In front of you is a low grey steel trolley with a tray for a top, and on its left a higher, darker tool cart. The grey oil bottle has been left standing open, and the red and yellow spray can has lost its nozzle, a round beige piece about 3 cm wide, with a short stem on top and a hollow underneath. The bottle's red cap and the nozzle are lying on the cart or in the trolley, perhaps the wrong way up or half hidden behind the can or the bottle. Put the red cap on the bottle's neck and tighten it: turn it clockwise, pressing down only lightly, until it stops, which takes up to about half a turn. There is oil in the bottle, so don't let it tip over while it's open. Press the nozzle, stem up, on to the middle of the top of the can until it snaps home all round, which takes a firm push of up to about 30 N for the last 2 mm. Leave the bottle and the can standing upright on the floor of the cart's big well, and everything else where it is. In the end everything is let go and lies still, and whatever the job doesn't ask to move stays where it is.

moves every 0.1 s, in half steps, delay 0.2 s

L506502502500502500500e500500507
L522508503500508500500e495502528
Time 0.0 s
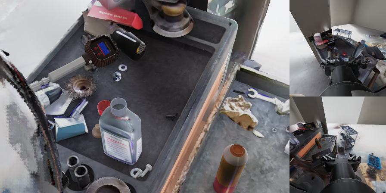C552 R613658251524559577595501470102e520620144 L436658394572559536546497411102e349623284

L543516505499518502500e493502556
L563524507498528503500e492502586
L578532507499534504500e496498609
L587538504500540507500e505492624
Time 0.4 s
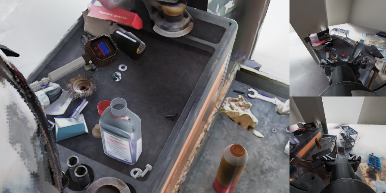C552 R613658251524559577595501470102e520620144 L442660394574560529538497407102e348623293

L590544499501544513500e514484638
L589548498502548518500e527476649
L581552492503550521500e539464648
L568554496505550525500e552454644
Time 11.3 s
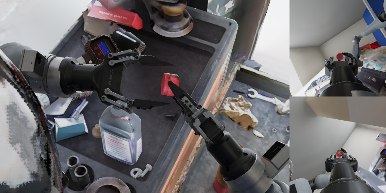C552 R514628361436444552491573567037e599615261 L516629359597486478487546412067e360633337

hold
R514512490 L481502504
R526522479 L463506508
R521526483502498489490 L445508516
R510522492505494482490 L437508518
R506514499509492472490 L435516521495500511519
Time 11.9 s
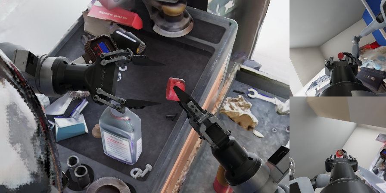C552 R516630358435444552492573568037e600615259 L511630360597486478487547413067e358634333

R500520500511490466490 L439522521491500520519
R498518503511490466490 L438524523490500525514e484492463
R495516507509492470490 L436530522489502526500
R495512504507492476490 L444526522490500522500
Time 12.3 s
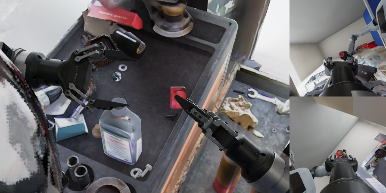C552 R517633357424453545500570571037e600610260 L500633363597492478483543411083e355635324

R494512505507492476490 L446530526490500522500
R492514504508492474490 L443536524490502525500
R494512505509492477490 L447534524491502523500
R494512505507492476490 L450536524489502524500
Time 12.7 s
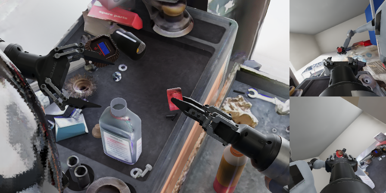C552 R516635358414466538508565576037e599604263 L488639366597507476475532408086e353633319

R493514507508492474490 L447544524487502525500
R493508507509494477490e497484505 L453540523490500522500
R494510505507494476490e499488502 L459544521490500522500
R497506505507494478490 L465546515490502522500e496462524
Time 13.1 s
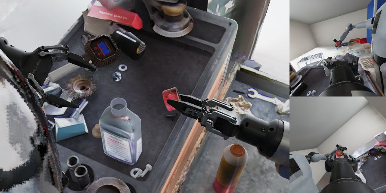C552 R514638359407481531515557581037e598597266 L476647371593524473469518407086e352628321

R500502507507494483490 L471544514491502520500e497460525
R494504505506494485490 L478536511493502517500
R496506502501496491490 L488520507497502508500
R498506503502496489490e501498498 L501514498498500506500
